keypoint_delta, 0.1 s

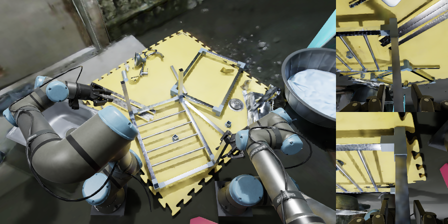R 234 889 329, -72 64 -28, 36 0 -93, 42. L -310 819 606, 71 65 27, -35 -1 94, 42. Camera 1072, -1 85 53, 100 1 0

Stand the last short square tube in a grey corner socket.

R521481508498500505501500496 L500500500501500496498500504
